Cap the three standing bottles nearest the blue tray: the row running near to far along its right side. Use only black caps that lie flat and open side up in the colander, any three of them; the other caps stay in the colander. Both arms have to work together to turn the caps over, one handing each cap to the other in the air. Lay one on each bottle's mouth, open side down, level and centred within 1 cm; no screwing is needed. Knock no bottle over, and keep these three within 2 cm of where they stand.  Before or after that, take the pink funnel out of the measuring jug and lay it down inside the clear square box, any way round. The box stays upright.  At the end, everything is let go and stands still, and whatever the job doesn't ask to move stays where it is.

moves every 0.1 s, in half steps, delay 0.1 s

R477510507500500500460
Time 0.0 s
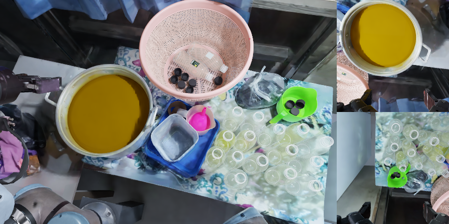C571 R595633283510588546402501519087 L413632319508586551401500516087

R455520516500500500460
R414538533501500501460
R381552544
R347566555504502502460
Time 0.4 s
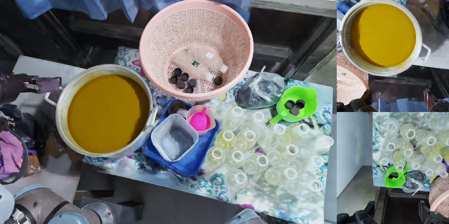C571 R590635285510588546402501519068 L413632319508586551401500516087

R324576563506504503461
R310580568508504503474
R304586571510504505475
R299586570511504506484
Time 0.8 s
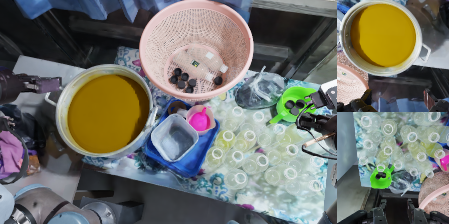C571 R570644292510587548402500520031 L413632319508586551401500516087

R297588572511506506500
R296590570510506508500
R296590570508506506500
R304606568508504506500
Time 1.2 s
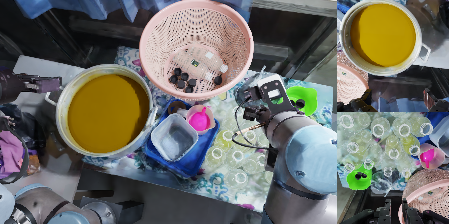C571 R546654301508585551402497522022 L413632319508586551401500516087

R312620567507504505500
R339646561506502503500
R362670553
R399680541
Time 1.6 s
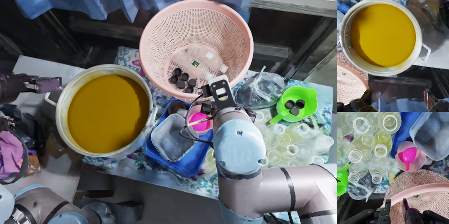C571 R527666309508584553403494523022 L413632319508586551401500516087

R429682532
R457656521
R474630513
R485588508
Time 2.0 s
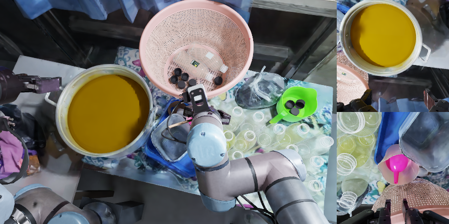C571 R514689314507584554403493523022 L413632319508586551401500516087

R493554504
R496530501
R499516501
R500508500
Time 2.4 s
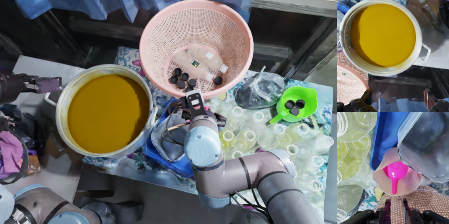C571 R513697315507584554403493523022 L413632319508586551401500516087

R500504500
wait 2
R500520503499502499500
R501538507497506500500
R501552510496510498500
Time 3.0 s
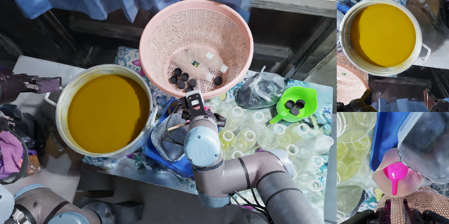C571 R513698315508584554403494524022 L413632319508586551401500516087

R499562511494512500500
R501564513496512498500
R501562513497510500500
R499556514499506499500
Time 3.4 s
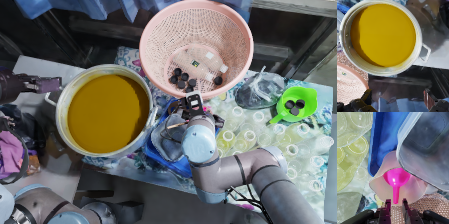C571 R513705316510585552404495528022 L413632319508586551401500516087

R499552514
R501546513
R501542510
R502536509
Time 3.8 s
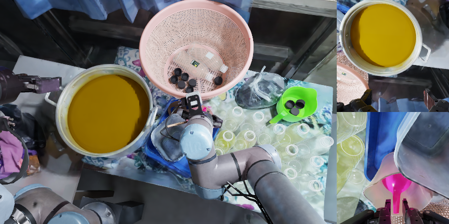C571 R513711318512585551405495530022 L413632319508586551401500516087

R501530507
R503522506
R501514504
R501508501
